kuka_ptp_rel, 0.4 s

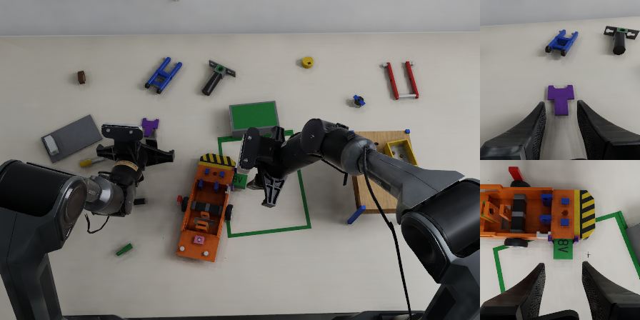R joints 28 111 -64 40 37 -82, 316 -35 67, 8 48 -87, 99 -17 -1, 43. L joints -16 125 -38 -10 -49 0, 434 211 30, 87 -9 -49, -11 -99 0, 37. Camera 3 3 850, 41 -1 -91, -2 -100 0

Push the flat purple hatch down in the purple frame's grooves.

R: GRIP(43.5)
L: PTP_REL {A1 0.09, A2 1.40, A3 -2.61, A4 0.15, A5 1.84, A6 0.32}
L: GRIP(35.6)
